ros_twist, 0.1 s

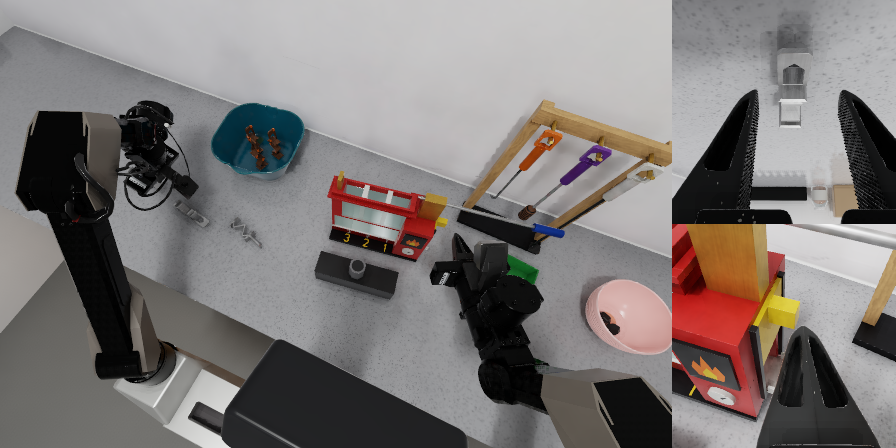R 431 -107 169, 86 44 -27, 46 -89 -2, 0. L 333 594 64, 2 46 -89, -100 4 -1, 42. Camera 128 4 727, 38 18 -91, 42 -91 0

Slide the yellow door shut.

right_twist: {linear: {x: 0.009, y: 0.023, z: 0.009}, angular: {x: -0.03, y: -0.11, z: 0.11}}
right_gripper: {position: 0.000}
left_twist: {linear: {x: 0.000, y: 0.000, z: 0.000}, angular: {x: 0.00, y: 0.00, z: 0.00}}
left_gripper: {position: 0.042}
